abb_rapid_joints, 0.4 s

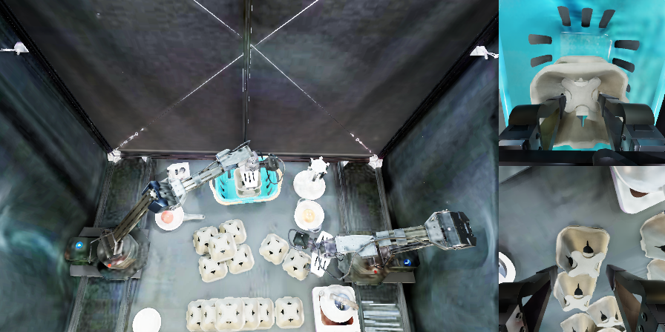R joints 4 -31 55 1 50 28, -25 -244 98, -3 25 -97, -92 37 12, 60. L joints 31 46 -50 -1 93 19, 278 -10 118, 1 -3 -100, 99 17 0, 39. Camera -223 -3 1254, 44 -1 -90, 2 -100 2
T_ROB_R: MoveAbsJ [4.3,-30.8,54.7,0.6,50.3,28.0], vmax, fine, tool0;
T_ROB_R: g_MoveTo 60.5;
T_ROB_L: MoveAbsJ [30.6,46.0,-49.9,-1.1,92.6,19.4], vmax, fine, tool0;
T_ROB_L: g_MoveTo 38.6;

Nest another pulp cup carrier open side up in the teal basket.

T_ROB_R: MoveAbsJ [4.4,-8.5,42.5,0.4,56.4,35.8], vmax, fine, tool0;
T_ROB_R: g_MoveTo 60.8;
T_ROB_L: MoveAbsJ [30.5,47.6,-40.9,-0.9,83.2,19.4], vmax, fine, tool0;
T_ROB_L: g_MoveTo 60.3;
